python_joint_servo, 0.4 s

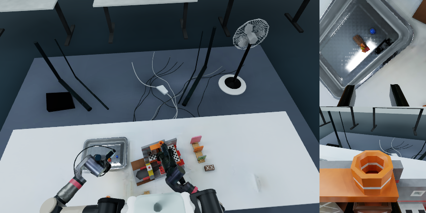R joints -21 -19 34 -116 -152 -46 133, 414 -49 177, 89 25 -37, 26 -96 -1, 36. L joints -16 76 -7 -123 54 71 93, 346 344 169, 35 0 -94, -66 -71 -25, 46. Camera -96 -14 1426, 57 -3 -82, -8 -100 -2
right.servo_j([-0.359, -0.326, 0.592, -2.033, -2.654, -0.799, 2.328])
right.gripper.move(0.036)
left.servo_j([-0.274, 1.318, -0.119, -2.152, 0.946, 1.241, 1.620])
left.gripper.move(0.046)

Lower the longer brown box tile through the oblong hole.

right.servo_j([-0.374, -0.323, 0.590, -2.020, -2.660, -0.801, 2.326])
right.gripper.move(0.000)
